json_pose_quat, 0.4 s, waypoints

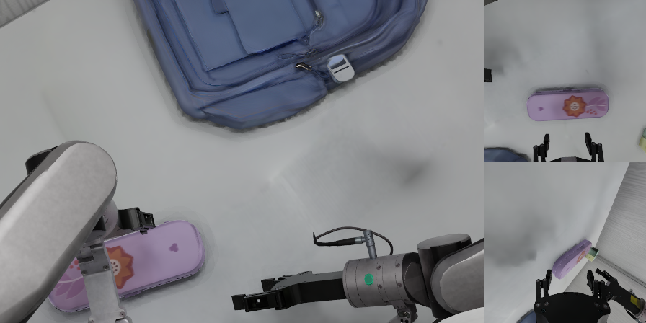R 246 -38 84, 49 66 -57, 4 63 77, 68. L 417 65 122, 5 -2 -100, 38 92 0, 68. Camera 184 38 980, 23 -18 -96, -62 -79 0
{"right": {"position": [0.246, -0.038, 0.084], "rotation": [0.220, 0.124, 0.877, 0.409], "gripper": 0.068}, "left": {"position": [0.417, 0.065, 0.122], "rotation": [0.025, 0.196, 0.980, -0.004], "gripper": 0.068}}

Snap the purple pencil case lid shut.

{"right": {"gripper": 0.069}, "left": {"position": [0.422, 0.064, 0.128], "rotation": [0.029, 0.195, 0.980, -0.004], "gripper": 0.069}}
